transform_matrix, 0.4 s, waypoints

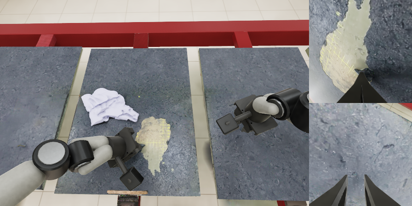R 498 -243 30, 1 2 -100, 93 38 2, 22. L 437 75 13, 28 -50 -82, -39 72 -57, 0. Camera 268 8 570, 50 3 -87, 1 -100 -3
right matrix: -0.376 0.927 0.012 0.498 0.927 0.376 0.019 -0.243 0.013 0.019 -1.000 0.030; gripper: 0.022
left matrix: -0.877 -0.391 0.279 0.437 -0.480 0.722 -0.499 0.075 -0.007 -0.571 -0.821 0.013; gripper: 0.000

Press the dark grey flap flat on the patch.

right matrix: -0.370 0.929 0.004 0.500 0.929 0.370 0.007 -0.247 0.005 0.006 -1.000 0.074; gripper: 0.023
left matrix: -0.879 -0.387 0.278 0.435 -0.476 0.720 -0.504 0.078 -0.005 -0.576 -0.818 0.043; gripper: 0.022
